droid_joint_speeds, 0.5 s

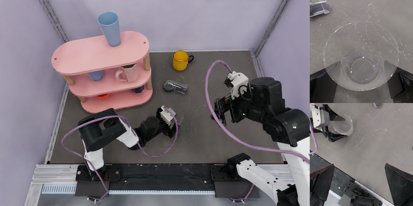R joints 23 49 79 -70 -10 -3, 167 -208 320, 62 45 -65, 54 -84 -7, 89. L joints -59 106 28 61 -8 -1, 245 -45 52, 61 -74 -29, -77 -64 -1, 75. Camera -165 10 960, 49 4 -87, 1 -100 -4

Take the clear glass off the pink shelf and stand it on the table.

[0.00, 0.00, 0.00, 0.00, 0.00, 0.00, 0.00, 0.00, 0.00, -0.01, 0.00, 0.00, 0.00, 0.61]
